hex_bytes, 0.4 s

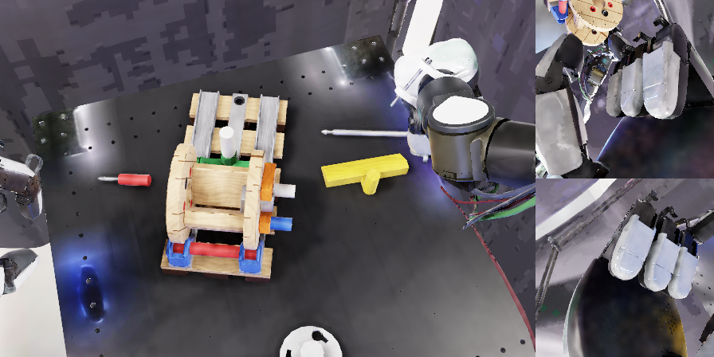R 203 686 453, -19 98 2, -7 1 -100, 24, tips 33 95 71, 33 45 76, 25 75 6, 39 75 -6, 52 74 -22. L -213 516 234, 62 76 19, 4 -27 96, 26, tips 23 -94 69, 22 -41 71, 23 -72 9, 39 -70 -3, 56 -67 -12. Camera 698, 0 87 49, 100 0 0

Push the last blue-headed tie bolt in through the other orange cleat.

7FD7FB8077F07FF7F9FFF8077AE7E68008447E3800800800800800800800800800800800800800800800AA5800800800800800800800800800800800800800800800
